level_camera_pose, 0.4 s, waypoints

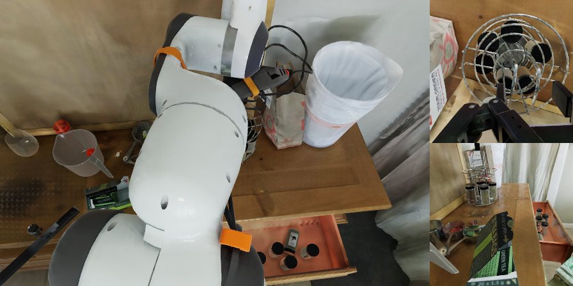R 59 632 481, -1 100 0, -89 -1 -45, 55. Camera 896, 0 87 49, 100 0 0
R515658370499600500411499455055

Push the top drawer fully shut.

R516658370500600500411500455055
